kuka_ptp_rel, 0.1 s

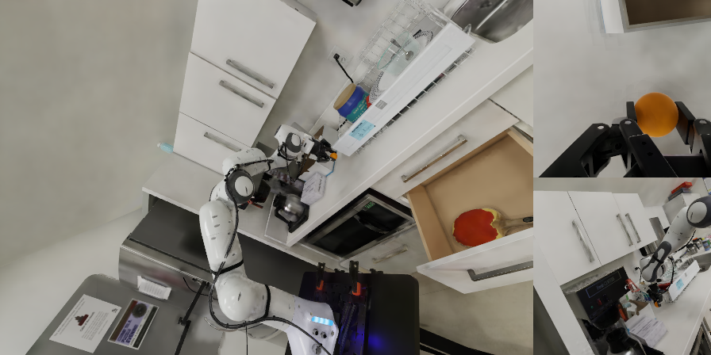R joints -12 49 19 -80 -16 135 105, 764 48 61, 13 7 -99, 99 -11 12, 40. Camera -12 -769 512, 50 85 -16, 31 -34 -89

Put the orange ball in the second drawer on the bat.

PTP_REL {A1 -0.04, A2 0.00, A3 0.03, A4 0.01, A5 -0.06, A6 -0.05, A7 0.00}
GRIP(39.7)
